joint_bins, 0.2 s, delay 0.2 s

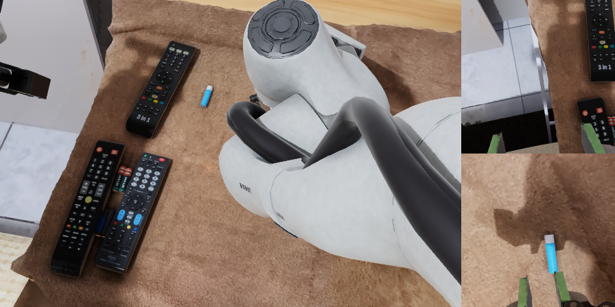R joints 38 26 -8 -111 -19 148 65, 597 6 60, 29 -9 -95, -30 -95 0, 25. L joints -26 -23 42 -155 26 164 -5, 491 390 180, 47 -1 -88, 0 -100 1, 70. Camera 152 -5 750, 48 13 -87, 27 -96 0

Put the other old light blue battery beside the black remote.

128 127 128 126 128 129 128 72 128 128 128 128 128 128 128 205
